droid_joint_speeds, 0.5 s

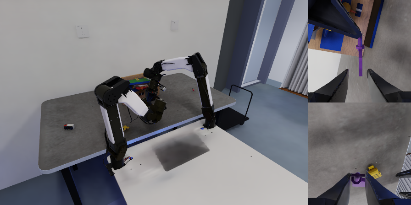R joints 34 106 91 -62 -29 140, 284 -13 124, -16 49 -86, -95 16 27, 15. L joints -79 85 30 26 -65 46, 222 33 124, 95 -16 -26, -30 -26 -92, 22. Camera -577 430 666, 75 -43 -49, -50 -87 0

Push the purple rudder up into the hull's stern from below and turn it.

[0.00, 0.00, 0.00, 0.00, 0.00, 0.00, 1.00, 0.12, 0.08, 0.01, 0.17, 0.10, 0.11, 0.76]
